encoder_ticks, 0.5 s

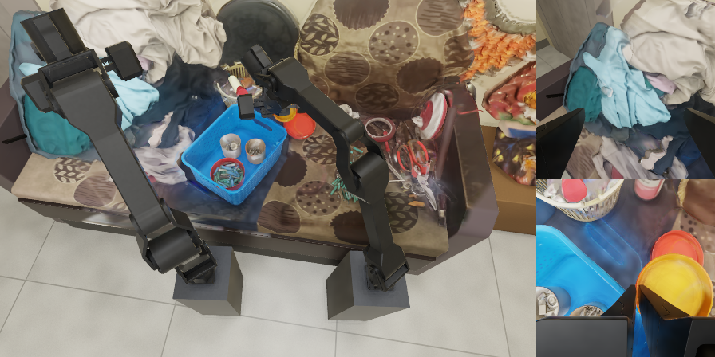R joints 39 124 122 -67 14 28, 410 57 145, 42 4 -90, 16 -99 3, 2. L joints 33 76 105 -60 0 0, 288 419 397, 72 48 -51, 55 -84 -1, 85. Camera -177 48 849, 47 2 -88, 4 -100 -1
2497,3456,3436,1286,2203,2362,2,2426,2910,3241,1366,2044,2051,85

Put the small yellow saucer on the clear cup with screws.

2623,3396,3331,1355,2154,2245,0,2426,2910,3241,1366,2044,2051,85
